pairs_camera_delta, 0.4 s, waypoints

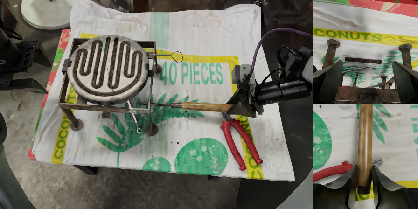R 216 8 651, -80 19 57, 12 -88 47, 24. L -321 -76 623, 3 45 89, -8 -89 45, 87. Camera 646, 2 -44 -90

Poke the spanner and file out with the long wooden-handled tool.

R: position x=-12 y=+28 z=-17 rotation rx=+0.9 ry=+0.5 rz=+1.2 grip=-10 | L: position x=+0 y=+0 z=+0
